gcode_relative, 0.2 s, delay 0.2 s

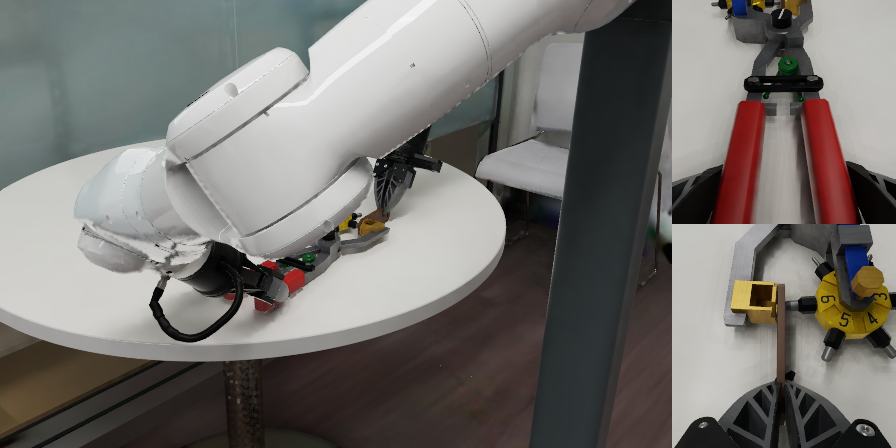R 388 -168 24, 0 50 -87, 100 2 0, 5. L 386 147 17, 0 -76 -65, -100 -1 0, 74. Camera -180 770 465, 53 -75 -39, -82 -58 0

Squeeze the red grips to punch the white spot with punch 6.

T1 G91 G1 X0.0 Y0.0 Z0.0 A0.0 B0.0 C0.0 S0.0
T2 G91 G1 X0.0 Y0.0 Z0.0 A0.0 B0.0 C0.0 S20.3
